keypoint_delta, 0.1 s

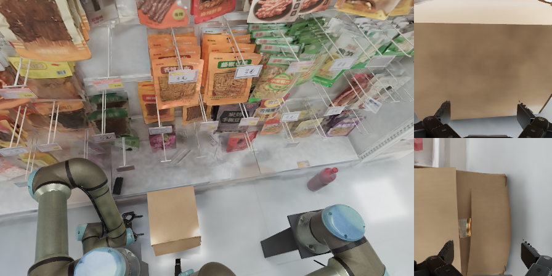R -12 1425 69, -5 45 89, 9 89 -45, 88. L -217 1424 255, 83 52 21, 23 3 -97, 88. Camera 1539, 8 86 50, 100 -9 0

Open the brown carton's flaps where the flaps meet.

R502500518508519492506489503 L500500500
